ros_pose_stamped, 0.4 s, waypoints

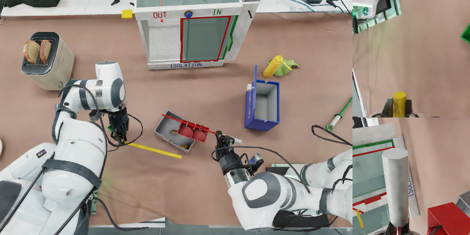R 159 -122 229, 89 19 -42, -45 20 -87, 6. L 159 273 147, -59 0 -81, 80 -17 -58, 13. Camera -50 34 1037, 33 1 -94, -1 -100 -1
right_pose: {position: {x: 0.1593, y: -0.1220, z: 0.2293}, orientation: {x: -0.569, y: 0.620, z: -0.275, w: 0.466}}
right_gripper: {position: 0.0064}
left_pose: {position: {x: 0.1590, y: 0.2735, z: 0.1472}, orientation: {x: -0.728, y: -0.613, z: 0.236, w: 0.198}}
left_gripper: {position: 0.0133}

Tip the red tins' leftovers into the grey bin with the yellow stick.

right_pose: {position: {x: 0.1752, y: -0.1360, z: 0.3093}, orientation: {x: -0.493, y: 0.673, z: -0.316, w: 0.451}}
right_gripper: {position: 0.0003}
left_pose: {position: {x: 0.1910, y: 0.2654, z: 0.1422}, orientation: {x: -0.766, y: -0.592, z: 0.208, w: 0.141}}
left_gripper: {position: 0.0001}
